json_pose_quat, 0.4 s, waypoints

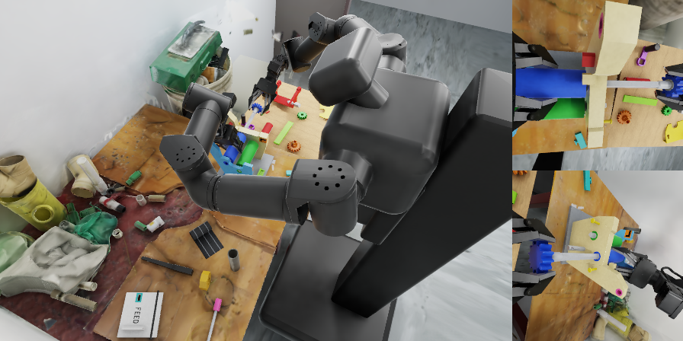R 407 -292 136, 6 88 -48, 96 8 26, 44. L 390 -77 142, -21 -28 -94, -97 -7 24, 44. Camera -1 540 1028, 25 -52 -82, -90 -44 0
{"right": {"position": [0.407, -0.292, 0.136], "rotation": [0.291, -0.534, -0.674, -0.420], "gripper": 0.044}, "left": {"position": [0.390, -0.077, 0.142], "rotation": [0.178, 0.732, -0.657, 0.019], "gripper": 0.044}}

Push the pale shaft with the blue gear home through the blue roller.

{"right": {"position": [0.406, -0.282, 0.135], "rotation": [0.292, -0.534, -0.674, -0.419], "gripper": 0.000}, "left": {"rotation": [0.175, 0.733, -0.657, 0.015], "gripper": 0.000}}
